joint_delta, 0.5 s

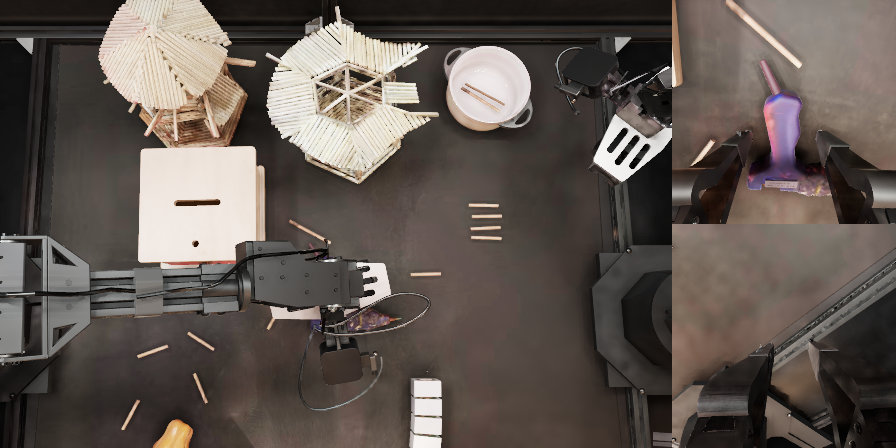R joints -64 -17 42 -1 65 -23, 215 -370 106, -2 -2 -100, 76 -65 -1, 25. L joints 3 32 -5 3 63 83, 47 -3 18, 1 -1 -100, 19 -98 1, 58. Camera -2 -3 871, 16 -1 -99, -1 -100 1

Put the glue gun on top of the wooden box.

R500500500500500500501 L500512503500494496500
